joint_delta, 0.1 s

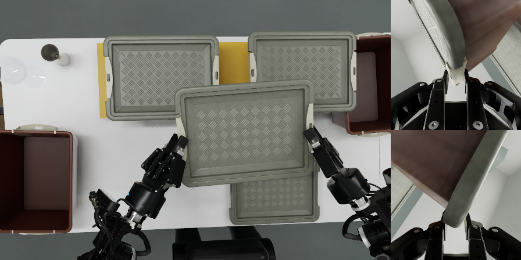R joints 38 -49 46 114 -49 -12 -18, 475 -126 352, 84 53 -12, -17 46 87, 27. L joints -19 39 -72 -116 54 -7 28, 463 161 349, 84 -52 -18, 12 48 -87, 27. Camera 523 181 1033, -5 -8 -100, -2 -100 8

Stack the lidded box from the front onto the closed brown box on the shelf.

R549481530389564601517473 L330410565611489487575473
